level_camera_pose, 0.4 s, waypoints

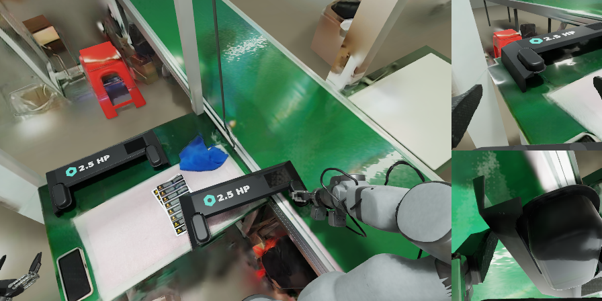R 280 860 351, -21 89 42, -98 -19 -8, 79. L -620 791 132, -8 25 97, 100 -1 8, 99. Camera 939, 0 84 54, 100 0 0
R570715338479589542402481492079 L345698283492525597600499508099

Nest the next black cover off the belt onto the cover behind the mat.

R554714341475588540403480484039 L345698283492525597600500508100
